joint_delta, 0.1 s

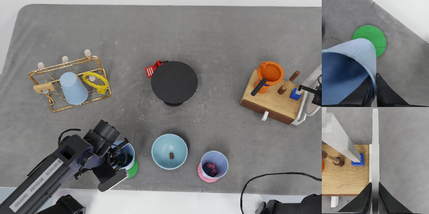R joints -22 86 81 -54 1 1, 345 -451 200, 45 -21 -87, -40 -91 2, 6. L joints -36 66 58 -74 3 109, 153 179 135, 7 -11 -99, -57 81 -13, 3. Camera -2 2 976, 37 3 -93, 2 -100 -2

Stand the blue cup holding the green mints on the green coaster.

R500500500500500500494 L493490486500499499497
